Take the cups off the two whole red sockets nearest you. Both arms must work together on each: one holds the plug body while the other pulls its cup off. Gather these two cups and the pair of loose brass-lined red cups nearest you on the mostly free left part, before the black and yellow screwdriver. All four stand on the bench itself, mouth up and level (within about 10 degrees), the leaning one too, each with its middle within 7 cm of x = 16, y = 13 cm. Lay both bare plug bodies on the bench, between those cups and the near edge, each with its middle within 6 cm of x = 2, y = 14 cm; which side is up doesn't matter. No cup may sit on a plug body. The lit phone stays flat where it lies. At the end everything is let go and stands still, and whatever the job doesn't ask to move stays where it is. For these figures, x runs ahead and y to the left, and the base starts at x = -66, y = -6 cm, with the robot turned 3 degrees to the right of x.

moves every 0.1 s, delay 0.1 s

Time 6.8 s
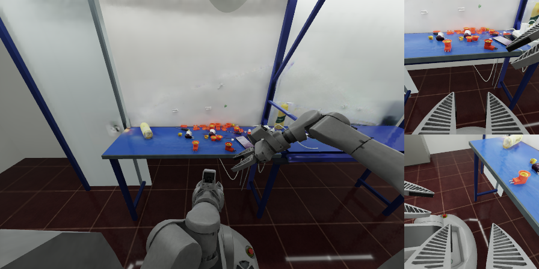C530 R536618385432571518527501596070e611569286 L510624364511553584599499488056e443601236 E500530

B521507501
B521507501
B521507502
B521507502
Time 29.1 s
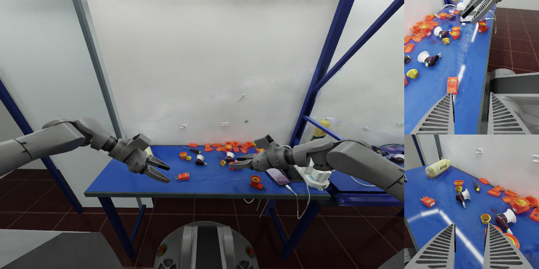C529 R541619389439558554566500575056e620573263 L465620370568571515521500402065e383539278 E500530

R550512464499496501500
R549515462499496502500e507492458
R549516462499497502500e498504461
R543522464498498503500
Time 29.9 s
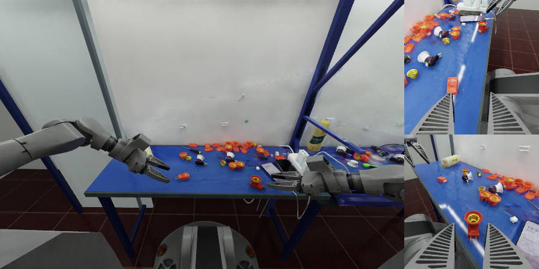C529 R575625367431553549558500581056e626567238 L465620370568571515521500402065e383539278 E500530

R504502498
hold
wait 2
R495508505
R489515510
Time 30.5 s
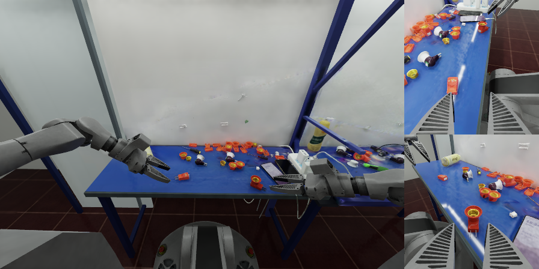C529 R576627365431553549558501581056e625567238 L465620370568571515521500402065e383539278 E500530

R486517517
R485517521
R487513520
R489507519
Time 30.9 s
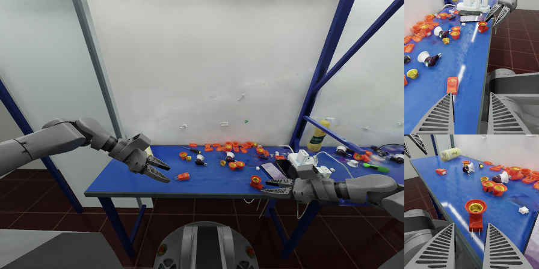C529 R570637369431554548558501582056e623572242 L465620370568571515521500402065e383539278 E500530

R492504514
R494503510
R498502506
R500500504
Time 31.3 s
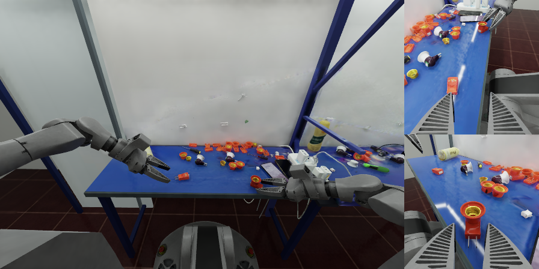C529 R567640373431553549558500582056e621575245 L465620370568571515521500402065e383539278 E500530

R500499502
hold
hold
R500500501500501500460
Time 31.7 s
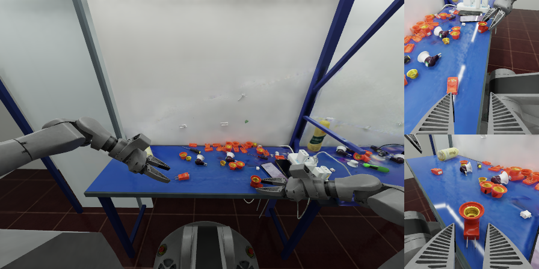C529 R567639374431553549558500581056e621575246 L465620370568571515521500402065e383539278 E500530

R500500501500501500460
R500501500500500500463
R500500500500500500473
R500500500500500500473
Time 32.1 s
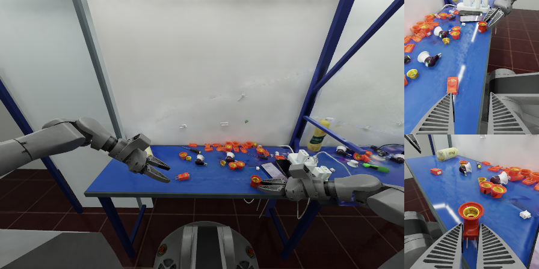C529 R567639374431553550559500581028e621575246 L465620370568571515521500402065e383539278 E500530

R500500500500500500473
R500494500
R500489500
R500481500
R499478499
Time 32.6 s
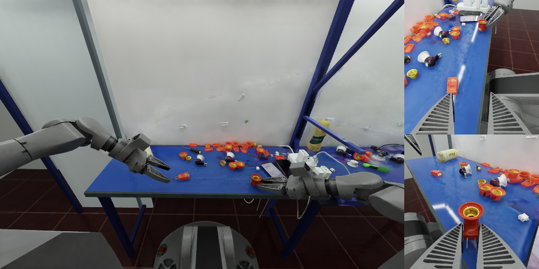C529 R567636374431553550558500581028e622574245 L465620370568571515521500402065e383539278 E500530

R499478498
R499479497
R499488498
R499498498
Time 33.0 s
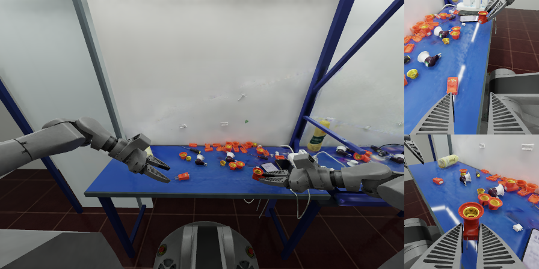C529 R567627374431553550558500581028e624570245 L465620370568571515521500402065e383539278 E500530

hold
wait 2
R488500499500498500490
R477499499500496500490
R464496501500493500490
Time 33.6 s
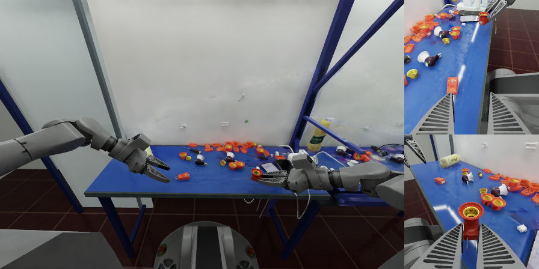C529 R564628373430553548557501582028e624570246 L465620370568571515521500402065e383539278 E500530

R456495504501491500490
R450491506502490500490
R447489506502490500490
R446489506502489500490
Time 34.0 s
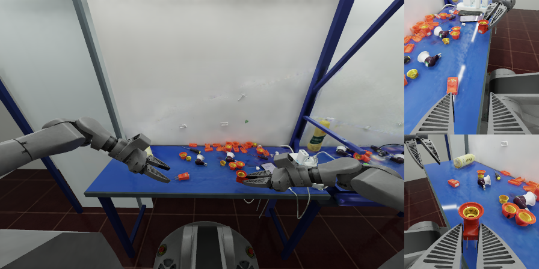C529 R545629372425554538546502589028e621573253 L465620370568571515521500402065e383539278 E500530

R445489506502489501490e479518532
R445488507503489501490e476518532
R444489506502489501490
R445490506501490501490
